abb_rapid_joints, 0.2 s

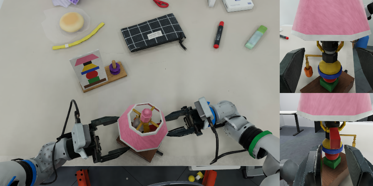R joints -49 -55 65 17 78 -28 78, 236 -62 116, -13 99 9, 99 13 0, 34. L joints -78 75 -128 -9 -77 -70 -30, 228 52 145, 13 -99 7, -99 -13 0, 70. Camera 76 32 671, 43 -7 -90, -15 -99 0
T_ROB_R: MoveAbsJ [-48.9,-55.2,64.6,17.1,77.6,-28.5,78.4], vmax, fine, tool0;
T_ROB_R: g_MoveTo 33.5;
T_ROB_L: MoveAbsJ [-78.0,75.1,-128.1,-9.0,-76.9,-69.8,-30.0], vmax, fine, tool0;
T_ROB_L: g_MoveTo 69.5;

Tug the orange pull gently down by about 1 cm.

T_ROB_R: MoveAbsJ [-48.9,-55.9,63.9,17.7,78.4,-28.8,78.8], vmax, fine, tool0;
T_ROB_R: g_MoveTo 33.6;
T_ROB_L: MoveAbsJ [-77.5,75.2,-128.4,-9.0,-76.3,-69.7,-29.3], vmax, fine, tool0;
T_ROB_L: g_MoveTo 70.2;
